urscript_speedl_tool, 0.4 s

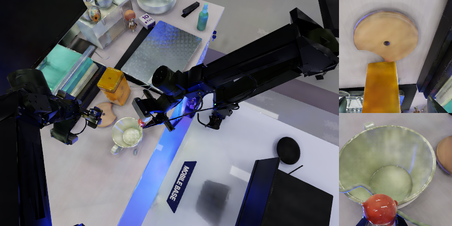R -87 542 162, -69 56 -46, -54 3 84, 20. L -258 490 199, 13 90 41, -90 -6 42, 77. Camera 823, 0 94 35, 100 0 0

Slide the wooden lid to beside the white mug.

speedl(in_tool([-0.003, -0.009, -0.007, 0.05, 0.01, -0.01]), a=5) # right
rq_move(255) # right
speedl(in_tool([-0.006, 0.015, 0.066, 0.04, -0.05, -0.20]), a=5) # left
rq_move(12) # left
